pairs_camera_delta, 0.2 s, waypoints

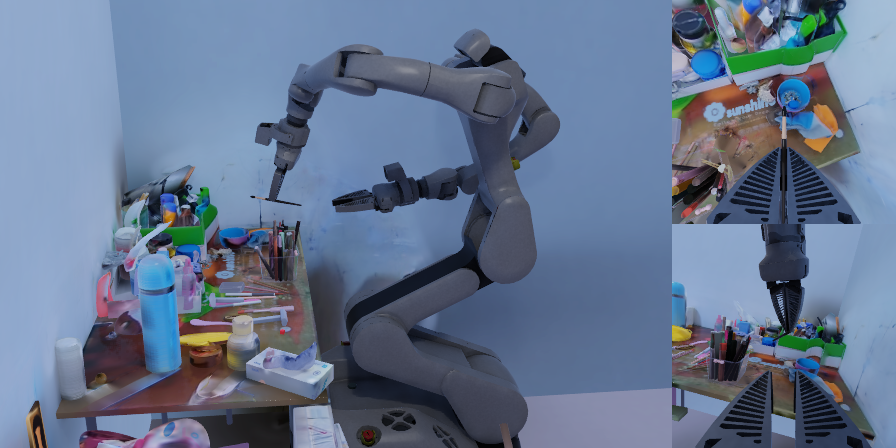R 8 -55 2176, -97 20 -16, -24 -49 84, 29. L -179 -80 2125, -29 82 50, 21 -46 87, 5. Camera 838, 0 -94 -34

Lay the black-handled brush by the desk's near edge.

R: position x=+0 y=+0 z=+0 grip=+1 | L: position x=+6 y=+34 z=+21 rotation rx=-2.3 ry=-0.7 rz=-2.1 grip=-5
